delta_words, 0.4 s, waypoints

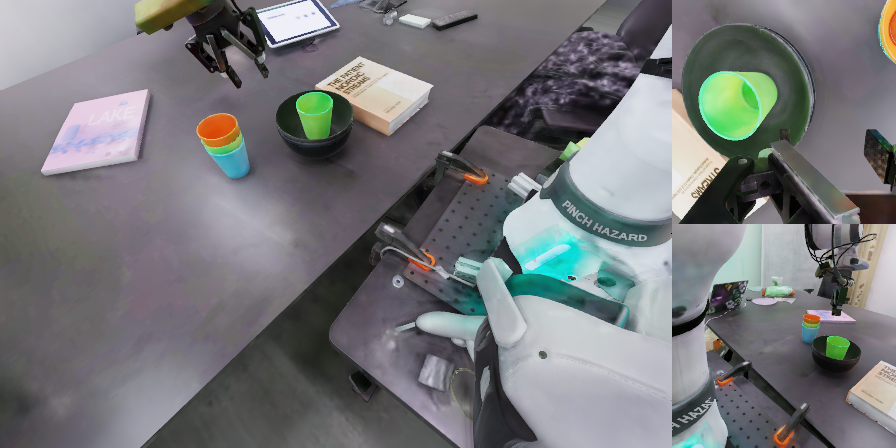R -184 301 542, 31 95 0, -95 31 1, 59. Camera 472, -4 84 54, 100 5 0

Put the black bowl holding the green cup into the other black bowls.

R left 1 up 17 near 2 tipaway 0 open 30
